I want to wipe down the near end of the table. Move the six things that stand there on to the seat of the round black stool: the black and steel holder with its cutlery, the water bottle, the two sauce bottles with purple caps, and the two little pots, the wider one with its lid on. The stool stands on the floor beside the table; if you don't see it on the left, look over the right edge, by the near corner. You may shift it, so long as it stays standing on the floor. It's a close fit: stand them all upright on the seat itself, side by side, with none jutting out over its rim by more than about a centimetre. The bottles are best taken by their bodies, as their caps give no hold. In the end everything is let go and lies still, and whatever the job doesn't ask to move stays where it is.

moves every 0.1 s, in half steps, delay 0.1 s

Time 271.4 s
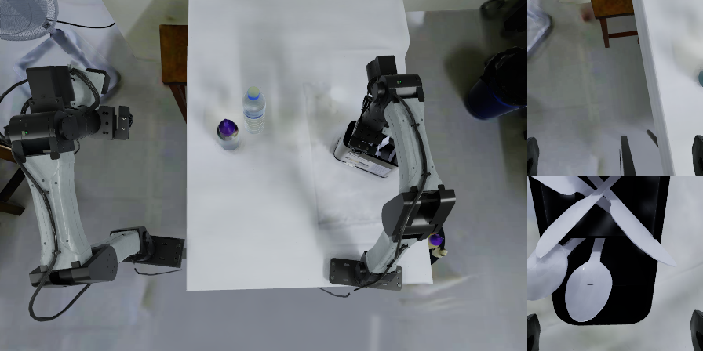C577 R571726330498600498463497407097 L422690328508588546599498487098

R522498498500500486500
R522500498499500484500
R520498498500500486500
R522498498500500486500
R522498498499500484500
R520500498499500484500
R522498498500500486500
R522498498500500486500
R522498498500500486500
R522498498500500486500
R522498498500500486500
R520498498500500486500
R516498497500500488500
R509498496501500492500
R508498497499500494500
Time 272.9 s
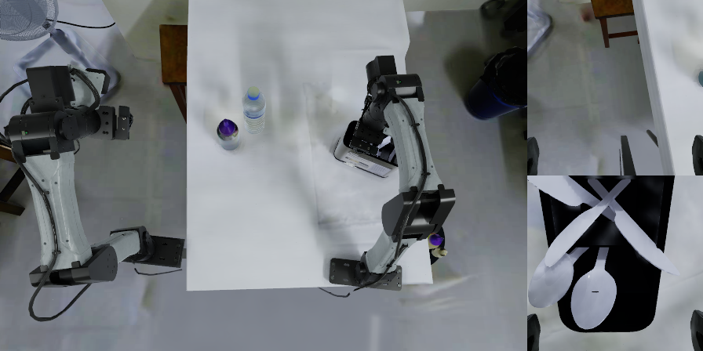C577 R573727330502600498463499407097 L422690328508588546599498487098

R506498497
R504498497
R504498497
R504504497
R504510499
R505528503499502496500
R505546505499504496500
R505562505
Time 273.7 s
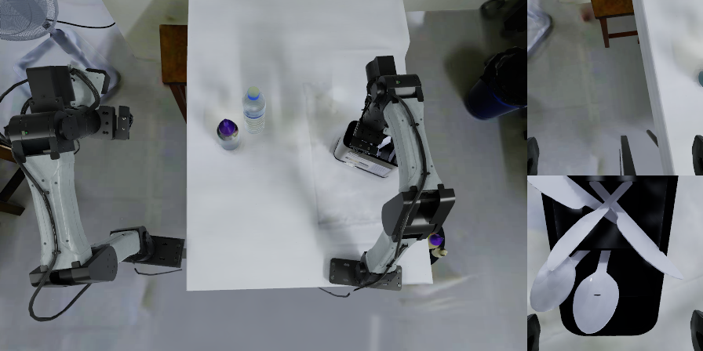C577 R574728330503600498463499407097 L422690328508588546599498487098

R506566509
R506560511
R506550511506502497500
R508534511506502497500
R508522509506502497500
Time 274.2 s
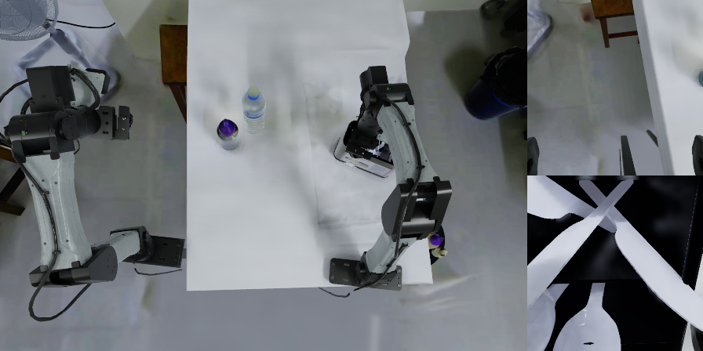C577 R574739330503600496462498408097 L422690328508588546599498487098

R507512507
R507510503
R508506501
R508504499
R508504497
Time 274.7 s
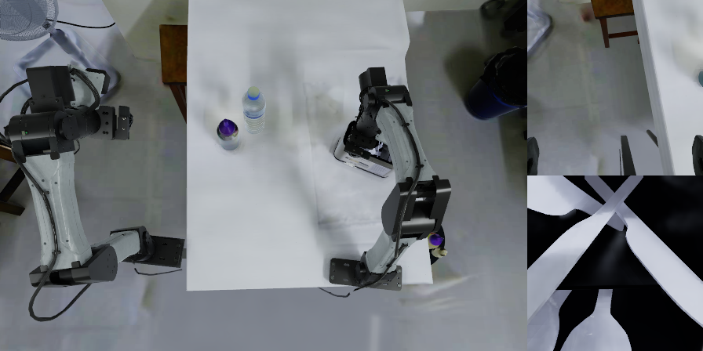C577 R574741331503600498462500408097 L422690328508588546599498487098

R508504497
R508504497
R508504497
R508504497
R508504497
R508504497
R506502497
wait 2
